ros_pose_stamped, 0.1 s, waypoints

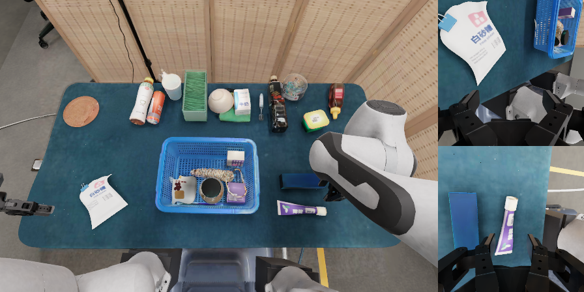R 306 -317 160, -33 -3 -94, -94 -8 33, 44. L 168 521 167, 1 -76 -65, 7 -65 76, 85. Camera 146 7 839, 38 3 -92, 9 -100 0
right_pose: {position: {x: 0.3064, y: -0.3168, z: 0.1605}, orientation: {x: 0.727, y: -0.666, z: -0.112, w: 0.125}}
right_gripper: {position: 0.0439}
left_pose: {position: {x: 0.1679, y: 0.5213, z: 0.1675}, orientation: {x: 0.908, y: 0.035, z: -0.013, w: 0.416}}
left_gripper: {position: 0.0847}

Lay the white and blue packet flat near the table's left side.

right_pose: {position: {x: 0.3058, y: -0.3167, z: 0.1607}, orientation: {x: 0.728, y: -0.664, z: -0.114, w: 0.124}}
right_gripper: {position: 0.0437}
left_pose: {position: {x: 0.1670, y: 0.5235, z: 0.1636}, orientation: {x: 0.909, y: 0.033, z: -0.012, w: 0.416}}
left_gripper: {position: 0.0849}
